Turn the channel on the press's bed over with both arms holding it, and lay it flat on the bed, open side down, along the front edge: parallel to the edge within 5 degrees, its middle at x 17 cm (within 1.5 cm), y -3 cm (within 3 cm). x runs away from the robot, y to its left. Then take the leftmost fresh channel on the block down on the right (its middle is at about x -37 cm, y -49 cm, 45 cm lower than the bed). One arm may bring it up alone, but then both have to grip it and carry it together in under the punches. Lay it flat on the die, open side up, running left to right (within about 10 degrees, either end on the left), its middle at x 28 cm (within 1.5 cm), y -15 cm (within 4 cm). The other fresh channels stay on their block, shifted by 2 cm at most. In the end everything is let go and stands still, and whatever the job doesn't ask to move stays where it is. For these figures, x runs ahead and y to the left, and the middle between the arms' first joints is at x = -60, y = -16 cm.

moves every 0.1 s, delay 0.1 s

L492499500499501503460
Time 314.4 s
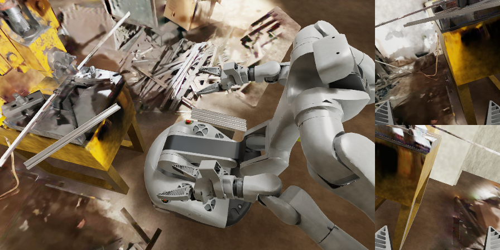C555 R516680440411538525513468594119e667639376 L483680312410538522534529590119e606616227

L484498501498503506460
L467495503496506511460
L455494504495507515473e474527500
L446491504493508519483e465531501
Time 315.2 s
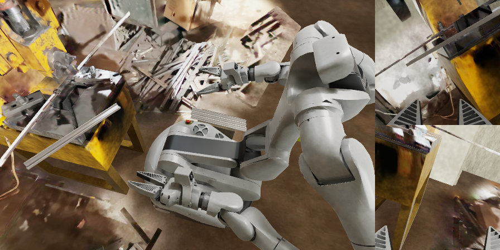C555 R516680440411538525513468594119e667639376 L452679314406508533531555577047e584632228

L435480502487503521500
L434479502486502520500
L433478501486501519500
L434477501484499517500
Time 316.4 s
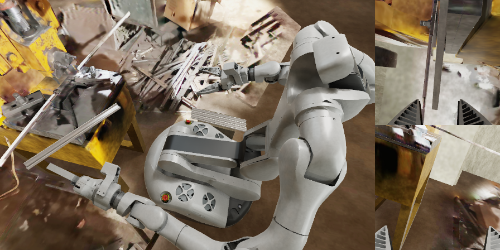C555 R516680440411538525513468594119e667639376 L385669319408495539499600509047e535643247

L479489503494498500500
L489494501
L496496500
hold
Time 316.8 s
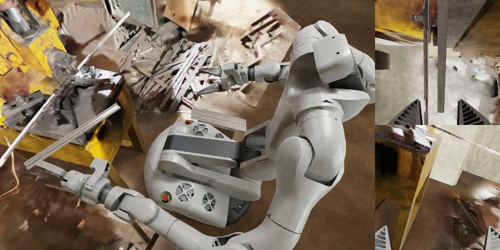C555 R516680440411538525513468594119e667639376 L378666320407499537499600500047e530641249

hold
L494500501499500500495
L488501504499500500495
L478500509
L471499513
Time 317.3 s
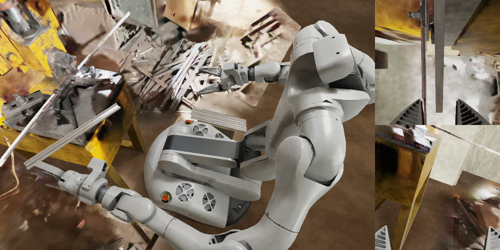C555 R516680440411538525513468594119e667639376 L375668321407500537500600499042e527641251

L470496514
L472494514
L480494510
L486494508
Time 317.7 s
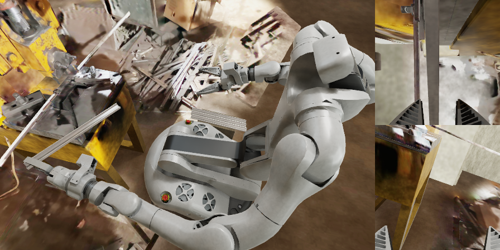C555 R516680440411538525513468594119e667639376 L364668325407500537500600499042e519641260

L493497505500500500485
L498497503500500500485
L500499502500501501468
L500499502500500501474
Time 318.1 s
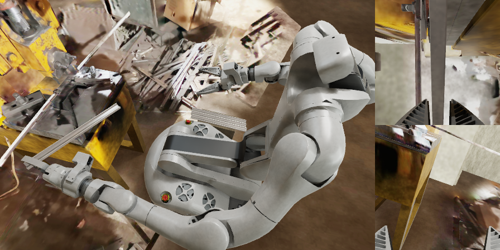C555 R516680440411538525513468594119e667639376 L361668326407500537500600500020e517640263

L500499502500500500487
L500500501500500500487
L501500501500500500487
hold
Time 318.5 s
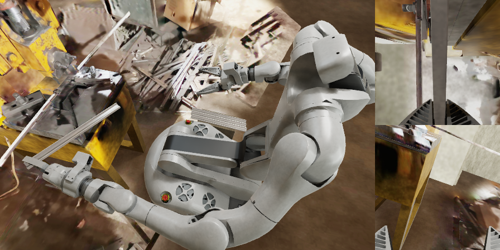C555 R516680440411538525513468594119e667639376 L361667326407500537500600500015e516640263

hold
hold
hold
R491496501503500499460 L500493500
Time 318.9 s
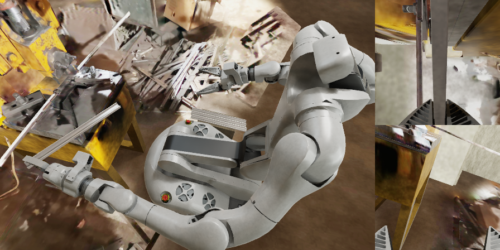C555 R516680440411538525513468594119e667641376 L361667327407500537500600500015e517640263

R482492502506499499460 L500486500
R465481502514498499466 L504476506500501500490
R452474501520497499489 L510471513501502500490
R444465499524495501500 L520466521501503500490
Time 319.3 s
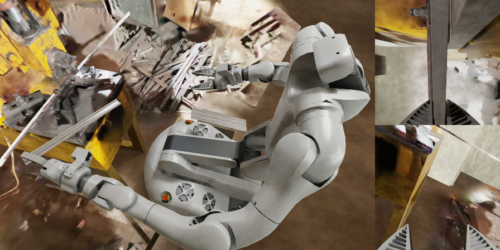C555 R507677440412538529510455589066e661651384 L363661329407500538500600499015e518639260

R442462496527494502500 L527465525500504500490
R445462491529494504500e447541546 L532465524500504500490
R449461489530494506500e452528534 L535466521500504500490
R455464482530494507500 L538467519500504500490
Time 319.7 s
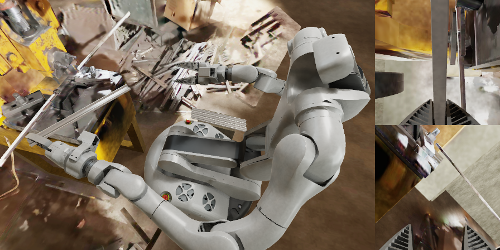C555 R485663438409523534506425566063e643671405 L374645339410500543499600499015e522638254

R458464479531494508500 L539468516500504500490
R464465475532494509500 L541469513500505499490
R469465472532494510500 L542470510500505499490
R475468469532495512500 L543470507500504500490
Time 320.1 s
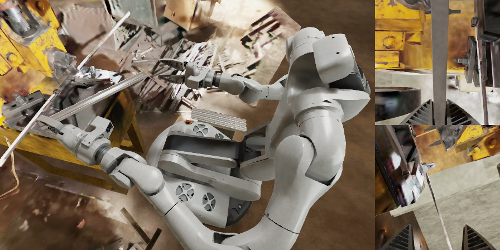C555 R470649429405498532512405528063e630676416 L390630345412499548499600500015e529634246

R479469467532496513500 L543472505500504499490
R484472463531496513500 L544474502499504499490
R487471462531497514500 L545475500499504499490
R492473460531498515500 L543480499499504499490
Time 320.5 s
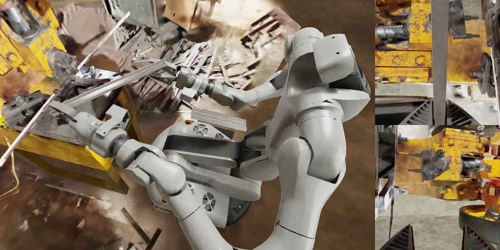C555 R463635415407468519529406484063e623678422 L407615345415498553498600501015e537627238

R495475459531499515500 L541484498499504498490
R499477458530500515500e480504499 L534492497499503497490
R502477457530501515500e480503498 L529497498499503498490e522511494
R506478456529502515500 L521499499499503498490e516515497
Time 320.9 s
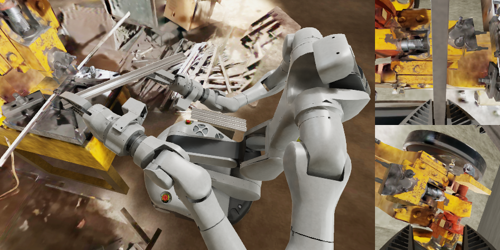C555 R462625397417445498548430446063e614679424 L422604343417498556498600500015e547622232

R509478456528503516500 L515498499
R513479455527504516500 L507498499
R516480455527504515500 L503501501
R516484460523505513500 L501501501
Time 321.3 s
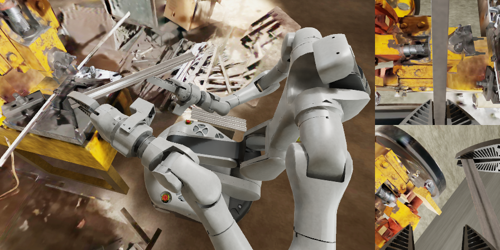C555 R468616377430433475556471422063e607679424 L427603342418500557499600500015e552625231

R514488466519505511500
R510491477513504507500
R507493486508503505500
R504496494504501503500
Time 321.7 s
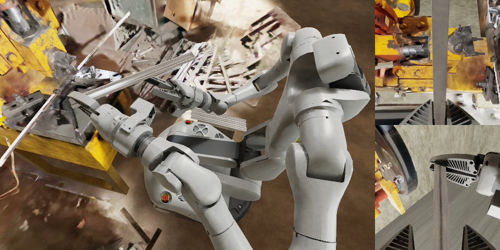C555 R474612363438431462554499416063e604679424 L427603342418500558499600500015e552626231

hold
R499499501
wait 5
R496495498500500500493
R492491495500500500493
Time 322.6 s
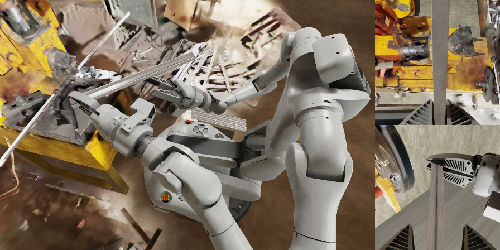C555 R474612362439431461553501415061e603679424 L427603342418500558499600500015e552626231

R484482490
R479475486
R479474485
R481477485
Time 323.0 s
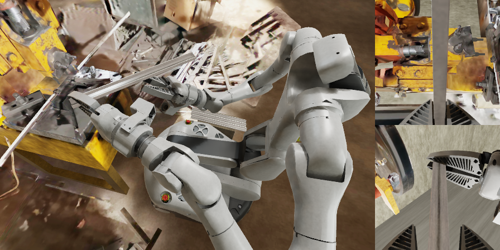C555 R467604359439431461553501415056e597680422 L427603342418500558499600500015e552626231

R486483488
R491489491
R495496494500500499492
R498500496500500499492
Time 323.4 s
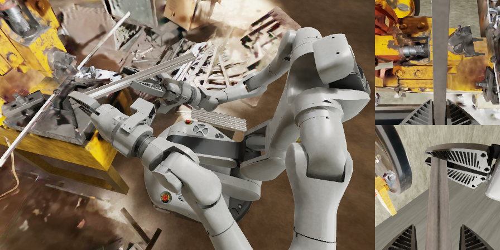C555 R462598356439431461553501415053e590679420 L427603342418500558499600500015e552626231

R500501496500500500460e497499506
R500501496500500500460e497498507
R501500498501500500464
R501501498500500500464
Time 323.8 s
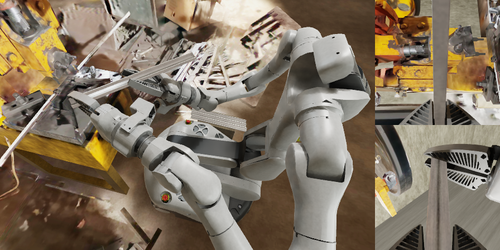C555 R461598355439431461552501415037e589679421 L427603342418500558499600500015e552626231

R500501499500500500464
hold
hold
hold
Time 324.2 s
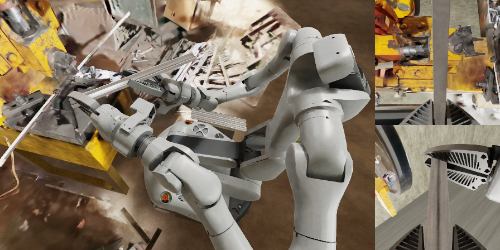C555 R461598355439431461552501415037e589679421 L427603342418500558500600500015e552626231

L501500500500500500525
L501500500500500500525
R503500498500497500490 L505500498500503500520
R506499499500494500490 L510499495500505500500
R512497499500490500490 L518503489500509499500
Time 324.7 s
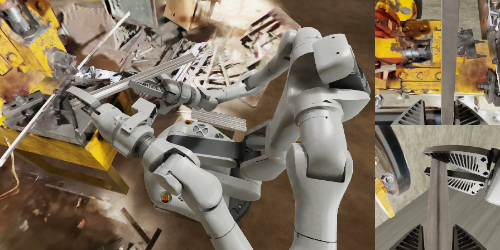C555 R462598355440432459555501416037e589678423 L429602342420499560499600500037e554627230

R516496498500486500490 L525503485500512499500
R520496497500482500490 L534505481500515499500
R523495497500480501490 L541504480500518499500
R525495497500480501490 L545504481500519499500
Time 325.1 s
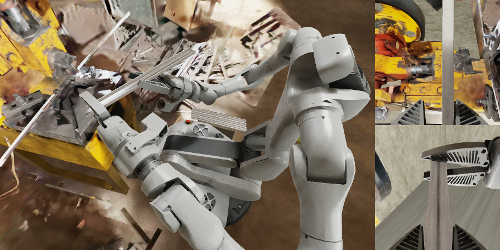C555 R469597353450432447572501431037e588676431 L441601336433499574499600500038e564632229

R524496498500480501490 L546502481500519499500
R521497497501481500490 L544501484500517500500e508489495
R519498497501482500490 L541500487500515500500e504485494
R516498498501485500490 L534503491499513500500
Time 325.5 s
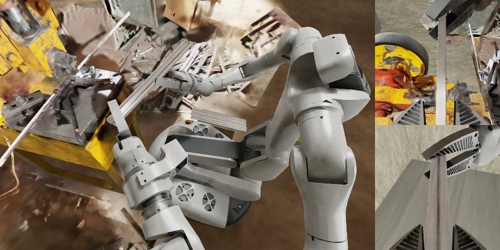C555 R480595352468431435589501454037e585672438 L460600329455499589499600501038e569631228

R512498499500488500490 L527502493499511500500
R509499500500492500490 L520501495499508500500
R506499500500494499490 L514501496499505500500
R502499500500497499490 L506501498499502500489
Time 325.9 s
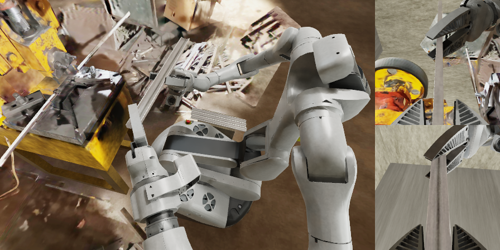C555 R485595351478431431595502469037e582670441 L471600327469499595499600501038e569627227

L501501499500500500489
L499500500500500500469
L499501500500500500474
L499501500500500500485
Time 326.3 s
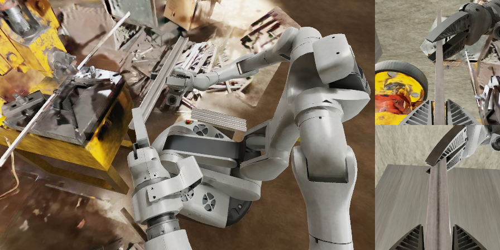C555 R485595351479432430595502470037e582670441 L472600326470499595499600501017e569627227

L500501500500500500485
L500501500500500500485
hold
R499501500499498498490 L501502498499498498490
R498503498499496496490 L502504496498496496490
R496506496498493493490 L503508493498493492490
R495508495498490491490 L505511491498490489490
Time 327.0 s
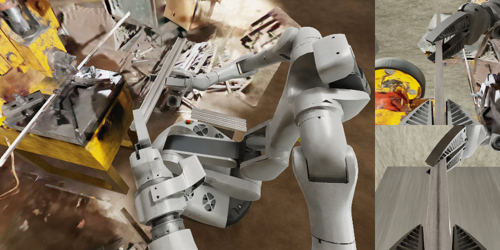C555 R485596351479432430597497475037e581670442 L473601325466502594502600498016e574627227

R493511493498487487490 L508516489499487485490
R492514492498486484490 L509519487499485482490
R492517491499484482490 L511522488500483479490
R492518491500483481490 L513524489501482478490
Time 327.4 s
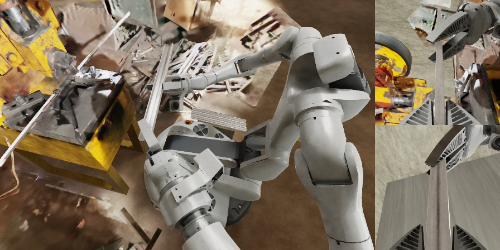C555 R482600348479433429597476494037e579668442 L477606321450514586522597497016e591628227

R493519491502484480490 L514525491502483477490
R493520492503484480490 L515525493503483477490
R494521492504485479490 L515526494504484477490
R494521492506485479490 L515527496505484477490
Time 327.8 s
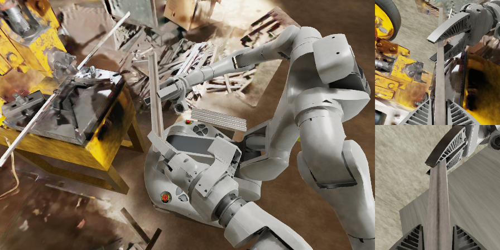C555 R479608344478440423584448516037e575664446 L482614317437529572550586509016e608625230

R495522494507486480490 L515527498506485477490
R496522494508486480490 L515527500507486477490e514478501
R497523495510487480490 L516527501508486477490e508478499
R498524496511488480490 L516528502509487477490
